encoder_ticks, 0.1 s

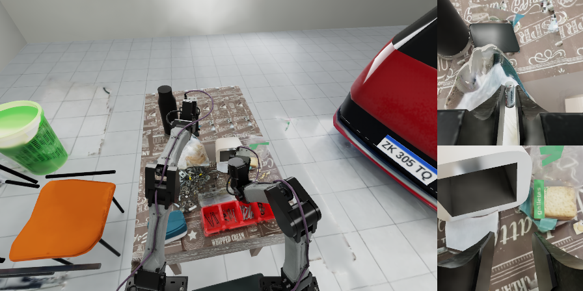R joints 27 114 56 35 34 12, 484 -78 81, 94 -14 -32, -14 -99 1, 41. L joints -8 140 135 -28 -7 -6, 653 150 173, 84 1 -54, 2 -100 2, 11. Camera -92 46 867, 66 -3 -75, 0 -100 3
2358,3341,2688,2446,2429,2190,41,1951,3644,3587,1731,1963,1979,11

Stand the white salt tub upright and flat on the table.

2257,3383,2703,2525,2208,2097,41,1951,3644,3587,1731,1963,1979,0
